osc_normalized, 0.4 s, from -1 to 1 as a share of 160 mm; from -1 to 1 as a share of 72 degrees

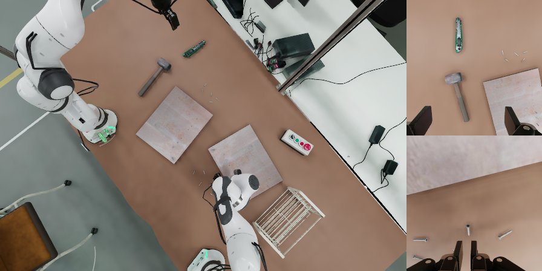R 279 -184 46, -46 19 -87, -39 -92 0, 15. L 565 505 507, 2 -5 -100, -2 -100 5, 88. Camera 325 -31 1357, 7 9 -99, 78 -62 0

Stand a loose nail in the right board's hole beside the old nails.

[0.004, -0.005, -0.054, 0.000, 0.000, 0.000, 0.66, 0.000, 0.000, 0.000, 0.000, 0.000, 0.000, -1.00]
